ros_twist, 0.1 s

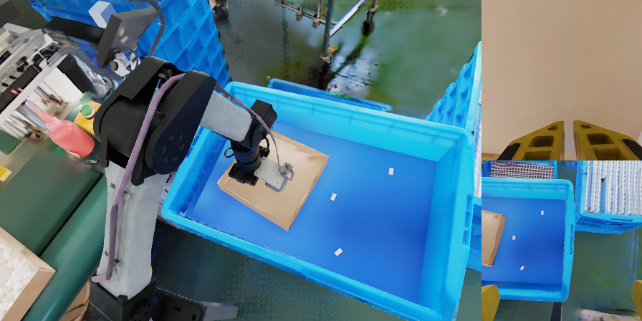R 273 -276 498, 50 0 -87, 0 -100 0, 94. L 358 154 47, 1 2 -100, -99 17 -1, 6. Camera 80 -20 744, 40 28 -87, 30 -94 -16

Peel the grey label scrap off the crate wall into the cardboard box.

right_twist: {linear: {x: 0.000, y: 0.000, z: 0.000}, angular: {x: 0.00, y: 0.00, z: 0.00}}
right_gripper: {position: 0.094}
left_twist: {linear: {x: -0.002, y: -0.003, z: 0.002}, angular: {x: 0.00, y: 0.00, z: 0.00}}
left_gripper: {position: 0.002}
